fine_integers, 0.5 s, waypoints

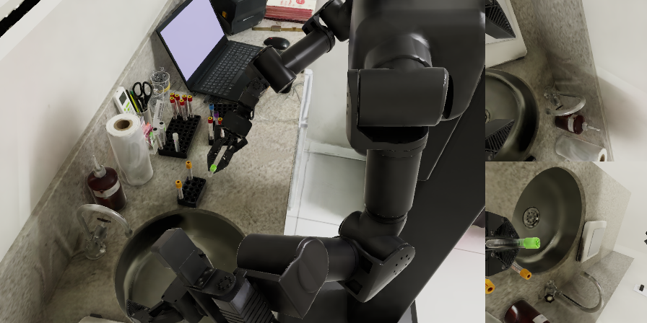R 357 41 102, 31 82 -48, 93 -15 34, 11. L 376 442 241, 76 -31 -58, -38 -92 -1, 103. Camera 145 741 932, 12 -66 -74, -98 -18 0
35708,4094,10213,-16606,-17331,-13128,1121,37558,44201,24075,25969,-5219,13441,10300

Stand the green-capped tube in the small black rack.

38419,6712,9643,-18613,-11816,-14566,0,37558,44201,24075,25969,-5219,13441,10300
